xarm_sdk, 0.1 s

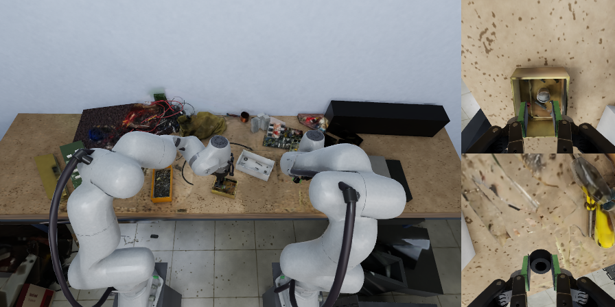R 456 -376 85, -4 -2 -100, -41 -91 3, 31. L 441 -2 65, -2 -1 -100, 97 -26 -2, 36. Camera -153 -31 1262, 54 -1 -84, 0 -100 1
right.set_servo_cartesian([455.5, -376.2, 84.5, 178.3, 1.6, -24.3])
right.set_gripper_position(298)
left.set_servo_cartesian([441.3, -2.2, 65.4, -178.8, 0.6, 75.1])
left.set_gripper_position(352)

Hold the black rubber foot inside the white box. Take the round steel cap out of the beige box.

right.set_servo_cartesian([442.8, -383.2, 90.7, 180.2, 0.6, -24.6])
right.set_gripper_position(0)
left.set_servo_cartesian([440.5, 0.4, 68.4, -179.0, 0.3, 74.9])
left.set_gripper_position(349)
